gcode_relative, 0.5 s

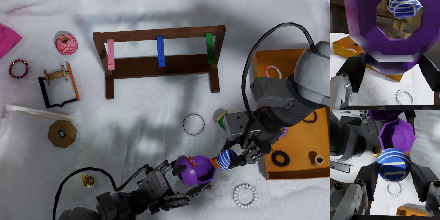R 361 -82 294, -33 41 -85, 94 23 -25, 43. L 341 -27 229, 51 -85 -12, -85 -52 13, 64. Camera 146 40 1229, 32 2 -95, 7 -100 0

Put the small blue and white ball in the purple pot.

T1 G91 G1 X-3.7 Y35.0 Z0.6 A1.8 B1.6 C3.4 S0.0
T2 G91 G1 X0.0 Y0.0 Z0.0 A0.0 B0.0 C0.0 S23.2
